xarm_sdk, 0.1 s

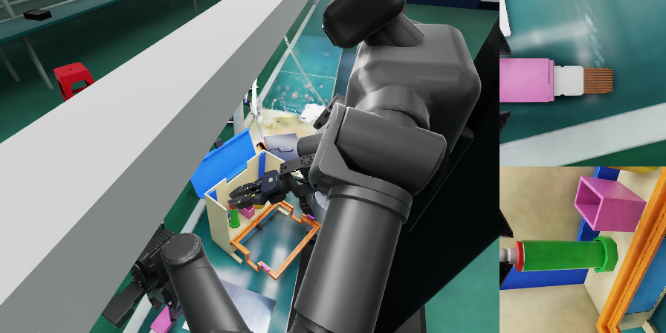R 297 91 161, 81 26 -52, -30 96 1, 21. L 346 389 36, 2 14 -99, 99 -14 0, 50. Camera 47 545 788, 29 -67 -69, -92 -40 0
right.set_servo_cartesian([297.3, 90.6, 160.5, 178.8, 58.5, -163.8])
right.set_gripper_position(166)
left.set_servo_cartesian([345.6, 389.4, 36.2, 179.8, -8.0, 81.8])
left.set_gripper_position(393)

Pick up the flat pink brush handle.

right.set_servo_cartesian([299.6, 88.0, 175.5, 179.0, 58.7, -163.8])
right.set_gripper_position(168)
left.set_servo_cartesian([344.1, 389.5, 25.9, 180.0, -8.0, 81.8])
left.set_gripper_position(397)
